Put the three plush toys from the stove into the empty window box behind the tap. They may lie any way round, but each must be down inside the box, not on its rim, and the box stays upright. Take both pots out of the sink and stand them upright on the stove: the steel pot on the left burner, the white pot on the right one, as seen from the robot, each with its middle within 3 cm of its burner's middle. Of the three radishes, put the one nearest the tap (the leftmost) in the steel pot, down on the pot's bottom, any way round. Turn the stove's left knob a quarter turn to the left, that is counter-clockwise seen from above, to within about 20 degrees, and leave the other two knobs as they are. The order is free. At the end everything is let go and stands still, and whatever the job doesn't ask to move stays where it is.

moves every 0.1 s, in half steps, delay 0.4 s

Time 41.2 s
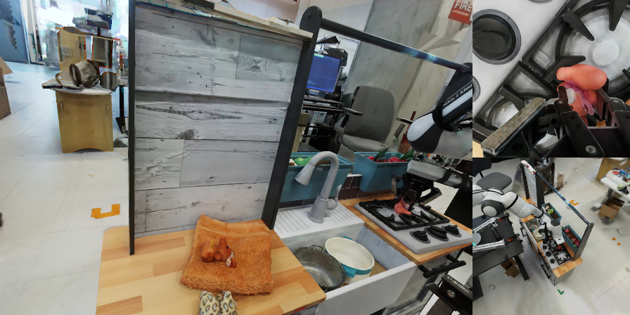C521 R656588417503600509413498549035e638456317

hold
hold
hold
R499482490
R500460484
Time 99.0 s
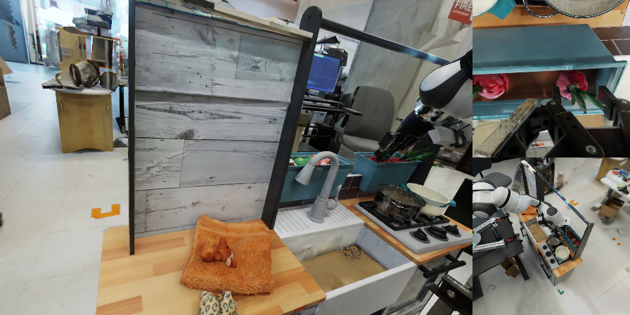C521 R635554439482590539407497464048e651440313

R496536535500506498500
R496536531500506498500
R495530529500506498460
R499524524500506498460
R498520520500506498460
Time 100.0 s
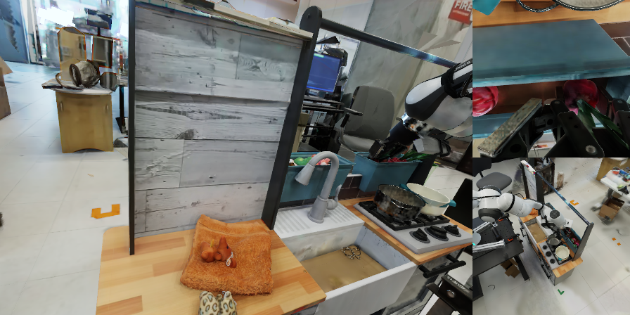C521 R633562444481590540406496466041e648451316

R500520514
R500520514
R501512510
R503504506
R504504501
R504506501
R504504501
R504504501
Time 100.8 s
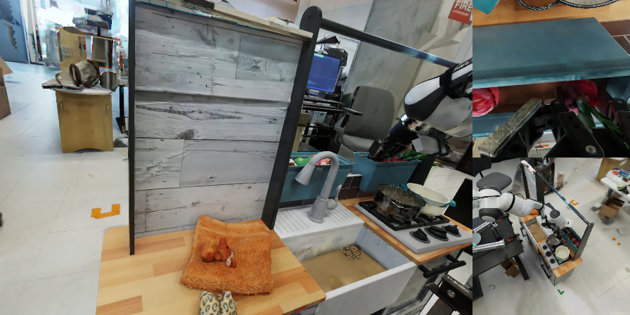C521 R633562444482590540406496467041e648451316

R504504501
R504506501
R504504501
R504504501
R504504501
R504504501
R504504501
R504504501
R504504501
R504504501
R504504501
R504484501
R504462500
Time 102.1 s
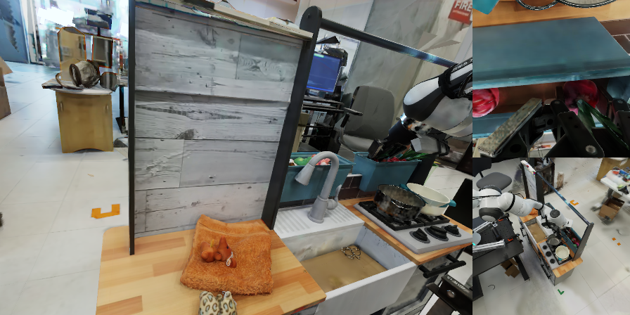C521 R633562445483590540405496468041e647451316

R507436489
R507410479498498498490
R511400454
R514400430492498499490
R518420403490498499490
R522438384488498497490
R521468378488498497490
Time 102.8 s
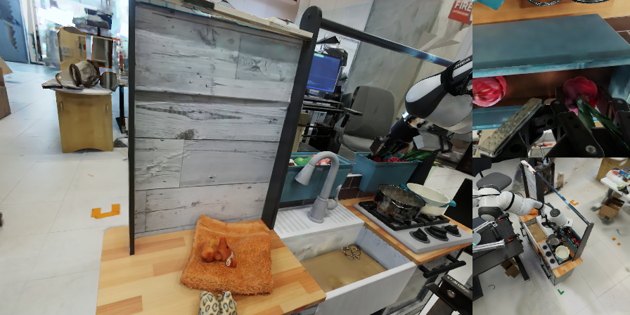C521 R635558445484590541405497468041e647448315

R517490379490498497490
R511512390492498497490
R506528401494498497490
R502540415496496497490
R502556417494496497490
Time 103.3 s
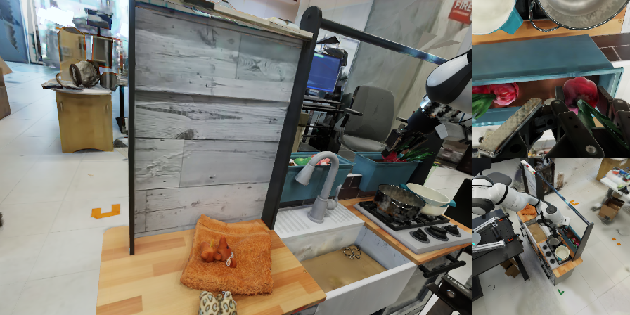C521 R639551433485592535405497469041e650434311

R500576421492496497490
R499572446496496497490
R492564471
R488558487504494498490
R486534500506494499490
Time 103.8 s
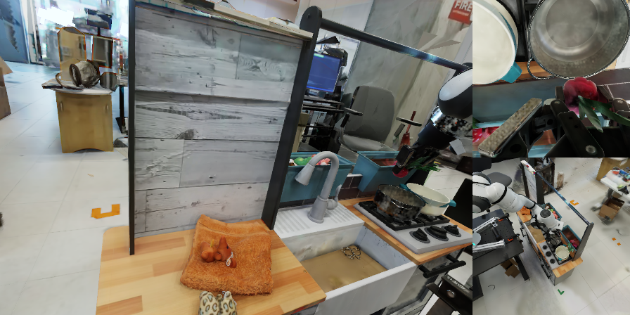C521 R642561418488595530405497470041e651430309

R485528510506492499490
R486522520506492499490
R487520524506492499490
R487514526508492499490
R487512526508492497490
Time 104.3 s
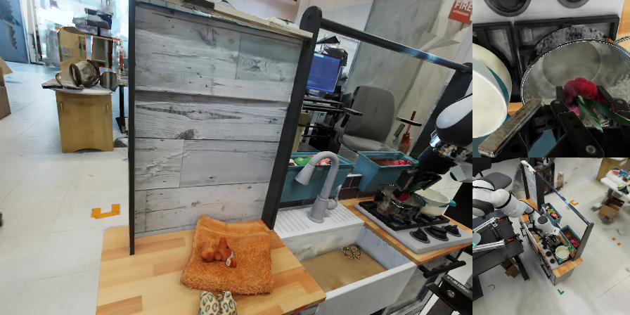C521 R643576410488596526404496472041e651436311

R487508524508492497490
R487506524508492497490
R485504524508492499490
R487504524506492499490
R487504524506492499490
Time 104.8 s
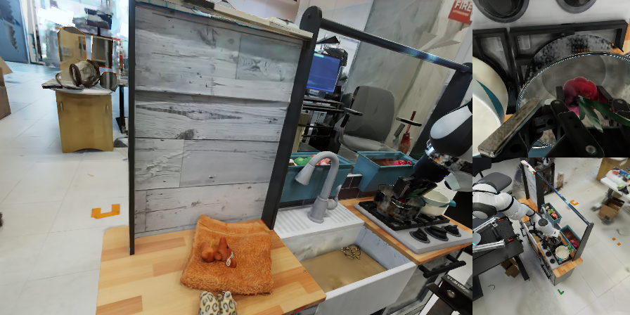C521 R643581411488596526404496472041e652441313

R489498522506492499514
R488492520506492499509
R488490518506492499509
R488490516506492499500
R488490514506492499500
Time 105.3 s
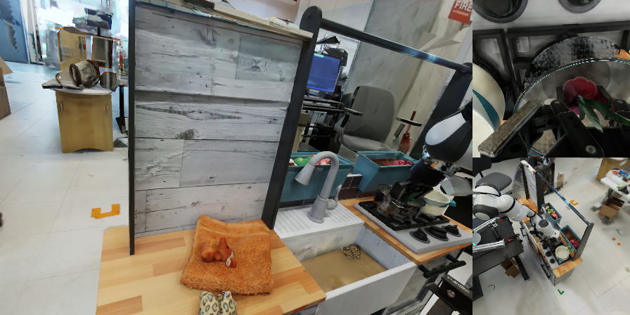C521 R643585411489596526404496471041e651444314

R488488514506492499500
R488488514506492499500
R488488514506492499500
R488488514506492499500
R488488514506492499500
R488490514504494500500
R489490509
R491494507
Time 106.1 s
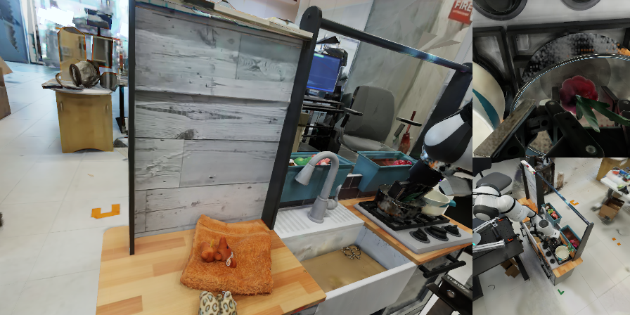C521 R643585412489596527404497471050e651445314

R494496503
R496496502
R496496502
R496496502
R496496502
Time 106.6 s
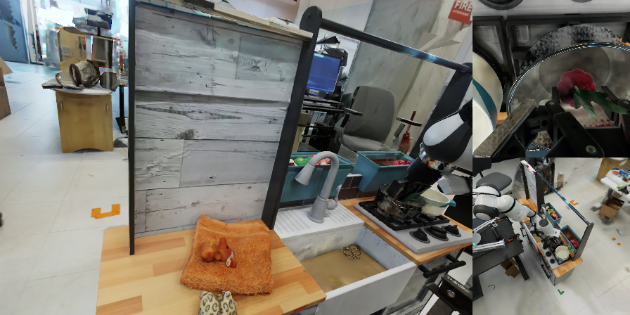C521 R642584413489595528405498468050e651445314

R496496502
R496498500
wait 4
R501476496
R503454492
R507426489
R510404485
R520394485500498500500
R529394486498496500500
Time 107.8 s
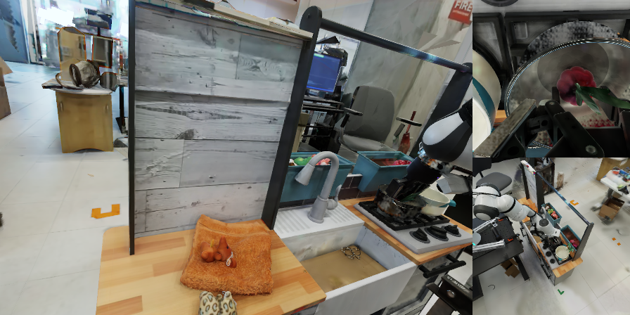C521 R641584414489595528405498468050e651444314

R542412499498494500500
R554430512500492500500
R560454527502490500500
R559470541502490502500
R540484531500492502500
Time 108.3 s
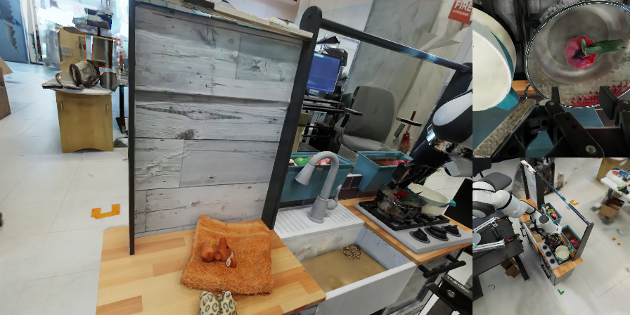C521 R644570418488594532405499468050e653437311

R529494541500494502500
R520502544500494502500
R513506541
R503508542
R496508537
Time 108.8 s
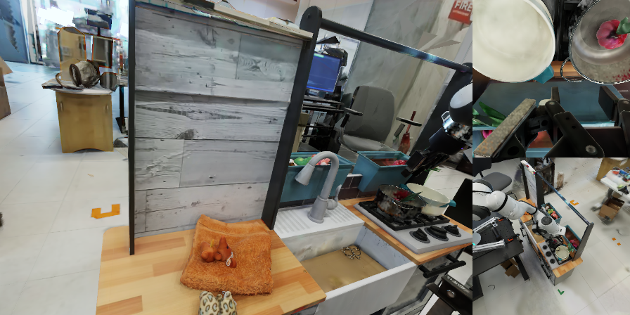C521 R655561424487593534407501463050e659435309

R492506529
R489506526
R487506524
R488504518
R488504516
